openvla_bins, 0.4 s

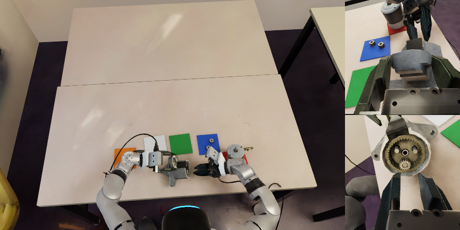R 96 222 1048, -90 17 40, 26 -52 81, 23. L 4 183 1019, 96 7 27, 1 96 -29, 50. Camera 1085, 0 -48 -88

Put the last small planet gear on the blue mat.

128 128 128 129 128 128 70 128 128 128 128 128 128 95
